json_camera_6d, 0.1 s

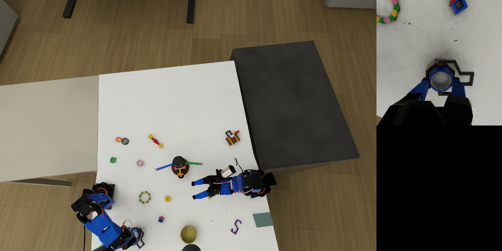R 26 234 751, -100 4 -2, -4 -65 76, 46. L -210 415 759, 1 34 94, 65 71 -26, 35. Camera 894, -1 -33 -94
{"right": {"position": [0.026, 0.234, 0.751], "rotation": [-0.017, -0.760, -0.650, -0.044, -0.649, 0.760], "gripper": 0.046}, "left": {"position": [-0.210, 0.415, 0.759], "rotation": [0.756, -0.619, 0.212, 0.655, 0.709, -0.261], "gripper": 0.035}}

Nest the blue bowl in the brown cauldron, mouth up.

{"right": {"position": [0.026, 0.234, 0.751], "rotation": [-0.017, -0.760, -0.650, -0.044, -0.649, 0.760], "gripper": 0.047}, "left": {"position": [-0.210, 0.417, 0.766], "rotation": [0.756, -0.619, 0.212, 0.655, 0.708, -0.264], "gripper": 0.025}}
